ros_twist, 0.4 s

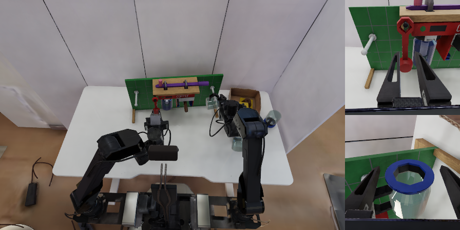R 527 -278 104, 92 8 -38, -37 -10 -92, 91. L 375 61 215, 99 11 0, 11 -99 0, 24. Camera -170 -31 992, 57 2 -82, 3 -100 0

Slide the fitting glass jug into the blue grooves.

right_twist: {linear: {x: 0.006, y: 0.003, z: -0.002}, angular: {x: 0.00, y: 0.01, z: -0.01}}
right_gripper: {position: 0.036}
left_twist: {linear: {x: 0.000, y: 0.000, z: 0.000}, angular: {x: 0.00, y: 0.00, z: 0.00}}
left_gripper: {position: 0.025}
